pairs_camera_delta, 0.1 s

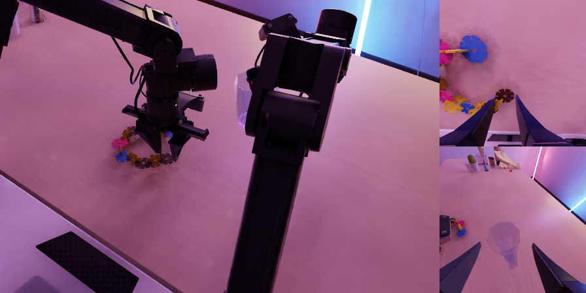R 95 -141 1023, -45 -9 89, 84 -37 39, 86. L -103 15 1007, -1 77 63, 88 31 -36, 31. Camera 707, 0 -75 -66

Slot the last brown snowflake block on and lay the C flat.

R: position x=-3 y=+11 z=+2 rotation rx=-2.2 ry=-0.6 rz=+0.7 grip=+2 | L: position x=+0 y=+0 z=+6 rotation rx=+1.1 ry=-0.5 rz=+0.0 grip=-31
